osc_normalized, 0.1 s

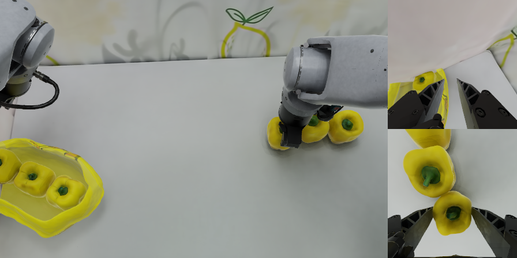R 439 -178 55, 0 0 -100, -98 20 0, 64. L 487 402 162, 5 43 -90, 92 -37 -13, 25. Camera 86 51 833, 43 -2 -90, -5 -100 0

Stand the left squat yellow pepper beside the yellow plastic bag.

[-0.018, 0.071, 0.063, 0.005, 0.001, -0.011, -0.05, 0.000, 0.000, 0.000, 0.000, 0.000, 0.000, 0.38]
